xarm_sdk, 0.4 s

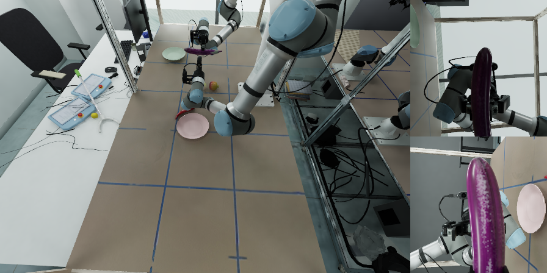R 426 -58 326, -1 98 -19, 1 -18 -98, 32. L 441 63 322, -1 -100 8, -5 8 100, 87. Camera 378 1105 1001, 1 -56 -83, -100 -3 1
right.set_servo_cartesian([425.9, -57.8, 326.0, -100.7, -0.6, 0.9])
right.set_gripper_position(311)
left.set_servo_cartesian([440.6, 62.6, 322.0, 85.4, -2.7, -0.2])
left.set_gripper_position(842)

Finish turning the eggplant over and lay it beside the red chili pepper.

right.set_servo_cartesian([482.9, 25.7, 315.2, -130.5, -0.2, 6.1])
right.set_gripper_position(0)
left.set_servo_cartesian([441.5, 188.3, 322.5, 85.3, -2.8, -0.2])
left.set_gripper_position(845)
